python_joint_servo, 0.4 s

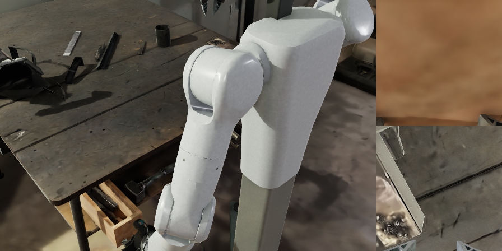R joints 52 -59 -56 -89 24 -31 65, 471 -213 588, 16 -7 -98, 42 91 1, 23. L joints -78 61 133 -50 -45 -29 10, 271 290 18, 79 1 -61, 1 -100 -1, 53. Camera -446 660 1107, 60 -51 -62, -65 -76 0
right.servo_j([0.914, -1.033, -0.978, -1.550, 0.413, -0.538, 1.139])
right.gripper.move(0.023)
left.servo_j([-1.366, 1.065, 2.314, -0.880, -0.780, -0.502, 0.174])
left.gripper.move(0.053)

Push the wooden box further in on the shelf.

left.servo_j([-1.388, 1.048, 2.304, -0.926, -0.782, -0.473, 0.189])
left.gripper.move(0.055)
